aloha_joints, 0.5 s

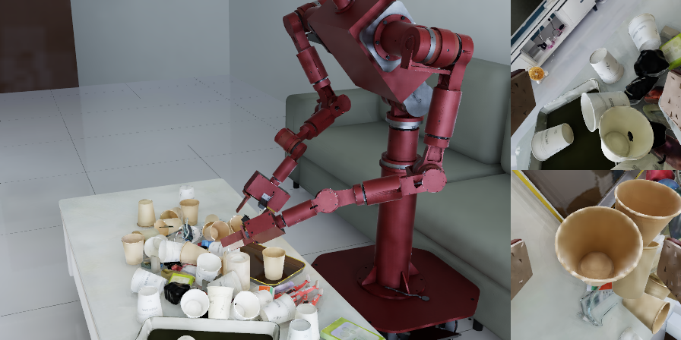R joints -72 110 69 -83 -57 39 -38, 333 -105 101, 63 -7 -77, 76 -15 63, 74. L joints 41 88 -65 -69 16 13 13, 525 288 215, 86 -28 -42, -49 -68 -55, 73. Camera 964 1673 955, -33 -88 -34, -94 35 0
[0.709, 1.535, -1.135, -1.199, 0.280, 0.218, 0.233, 0.99, -1.253, 1.925, 1.202, -1.449, -1.001, 0.678, -0.671, 1.00]

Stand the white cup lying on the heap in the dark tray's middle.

[0.602, 1.527, -0.995, -1.021, 0.335, 0.485, 0.210, 1.00, -1.253, 1.925, 1.202, -1.449, -1.001, 0.678, -0.671, 0.99]
